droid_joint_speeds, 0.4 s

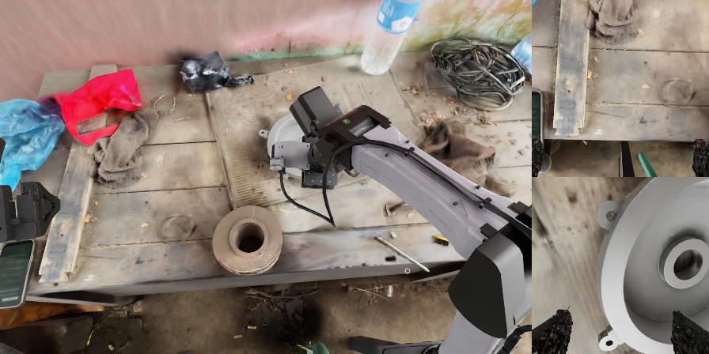R joints 28 117 97 -56 5 -56, 405 -108 91, 27 4 -96, 96 -12 26, 63. L joints 11 77 98 -84 5 10, 274 352 296, 45 0 -90, 1 -100 0, 94. Camera 109 17 704, 42 -3 -91, -7 -100 0

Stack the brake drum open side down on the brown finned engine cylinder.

[0.00, 0.00, 0.01, 0.00, 0.00, 0.00, 0.34, 0.00, 0.00, 0.00, 0.00, 0.00, 0.00, 0.00]
